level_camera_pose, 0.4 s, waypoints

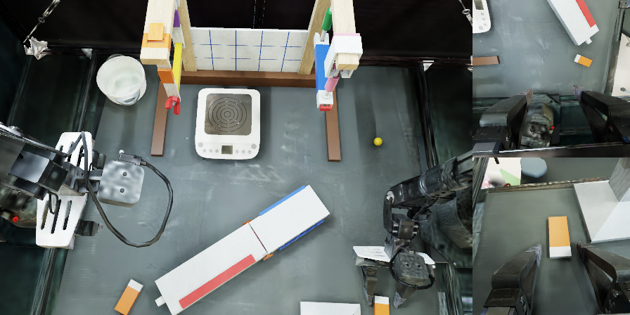R 307 824 -6, -9 50 -86, -99 1 11, 49. L -212 558 135, 16 99 -2, -5 -1 -100, 59. Camera 836, 0 93 36, 100 0 0
R577706249491550414401501511049 L447639284516599498495499400059

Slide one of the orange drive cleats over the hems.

R576706248490551414401500511015 L447639284516599498495499400060
